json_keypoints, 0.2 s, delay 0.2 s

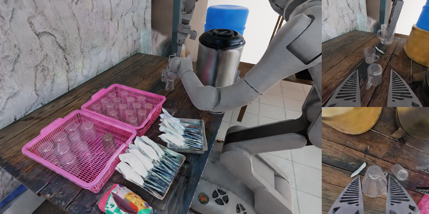R 582 -423 190, 13 5 -99, -31 95 1, 81. L 559 -225 127, 37 -73 -57, -90 -45 0, 91. Camera 150 787 681, 35 -72 -60, -90 -43 0
{"right": {"points": [566.5, -428.9, 308.7, 598.3, -471.0, 189.6, 566.5, -374.8, 190.2]}, "left": {"points": [515.6, -137.4, 195.7, 509.6, -250.3, 127.1, 609.3, -200.7, 127.0]}}

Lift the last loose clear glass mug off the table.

{"right": {"points": [567.1, -429.5, 264.5, 598.0, -468.5, 145.6, 568.5, -379.1, 145.9]}, "left": {"points": [527.6, -162.4, 160.8, 520.4, -275.6, 92.2, 621.7, -225.6, 91.9]}}
